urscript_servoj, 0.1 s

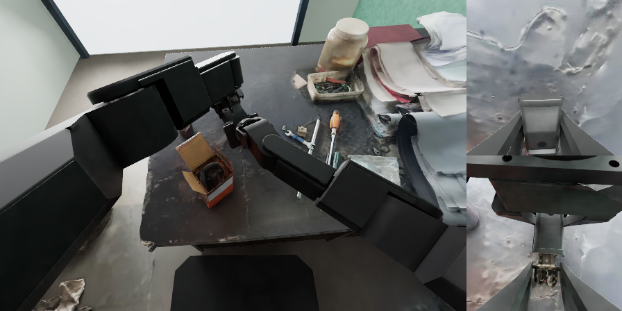R joints -30 8 57 -77 -29 -23 41, 616 33 36, 65 34 -68, 46 -89 0, 30. L joints 60 3 -73 32 82 55 -62, 680 61 29, 1 1 -100, 40 -92 0, 34. Torso joints 63. Base. Camera 217 27 547, 50 1 -86, 0 -100 -2
servoj([-0.5162, 0.1442, 0.9908, -1.3427, -0.5114, -0.4080, 0.7102]) # right
rq_move(179) # right
servoj([1.0554, 0.0478, -1.2702, 0.5638, 1.4310, 0.9658, -1.0801]) # left
rq_move(168) # left
set_torso([0.063])
set_base([0.000, 0.000, 0.0000])

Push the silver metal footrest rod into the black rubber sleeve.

servoj([-0.5099, 0.1467, 0.9908, -1.3345, -0.5114, -0.4121, 0.6880]) # right
rq_move(255) # right
servoj([1.0545, 0.0793, -1.2689, 0.4910, 1.4331, 0.9165, -1.0682]) # left
rq_move(255) # left
set_base([0.000, 0.000, -0.0002])
